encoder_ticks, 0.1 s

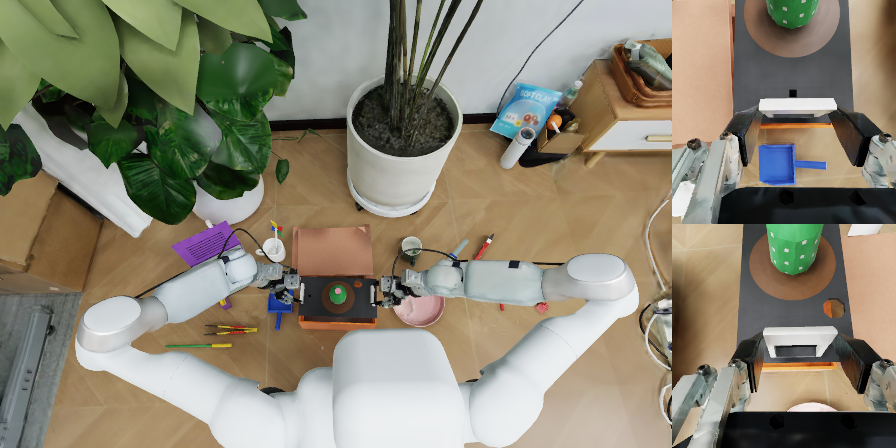R joints 39 38 -111 116 59 -7 -13, 334 -55 292, 7 63 -78, 99 -11 0, 56. L joints -51 -29 117 -106 -44 3 39, 355 184 293, -5 -50 -86, -99 10 0, 56. Camera 44 59 1506, 41 0 -91, -5 -100 -2
2495,2477,785,3367,2720,1973,1905,56,1472,1716,3383,840,1545,2087,2489,56

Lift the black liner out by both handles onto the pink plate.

2498,2473,782,3367,2717,1970,1900,15,1473,1714,3380,838,1543,2093,2487,15
